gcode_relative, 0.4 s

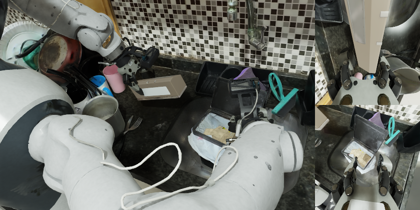R 358 -432 151, 73 42 -53, 49 -87 -2, 60. L 402 -63 133, 13 -42 -90, -99 -7 -11, 61. Camera -140 -598 731, 54 50 -68, 51 -83 -21

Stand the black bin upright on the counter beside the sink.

T1 G91 G1 X1.0 Y-0.4 Z-26.1 A-2.2 B5.0 C-13.9 S54.7
T2 G91 G1 X1.4 Y39.0 Z-43.2 A14.1 B2.1 C5.2 S21.7
